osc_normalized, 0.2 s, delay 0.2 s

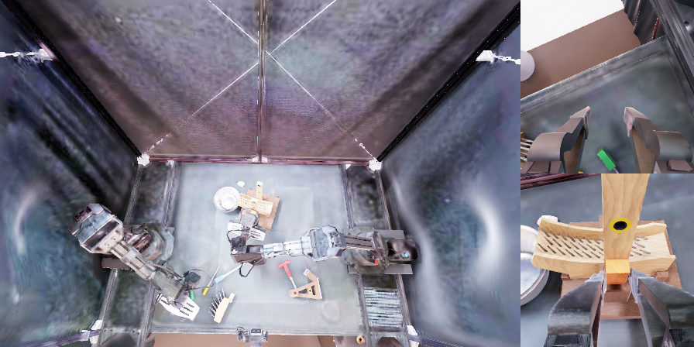R 128 22 97, 84 -25 -49, -27 -96 1, 19. L -250 293 65, -32 13 -94, 41 91 -1, 35. Camera -165 3 1142, 42 -1 -91, 1 -100 1

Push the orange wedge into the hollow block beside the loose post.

[-0.001, -0.005, -0.036, -0.013, 0.010, -0.007, 0.81, 0.000, 0.000, 0.000, 0.000, 0.000, 0.000, -0.13]
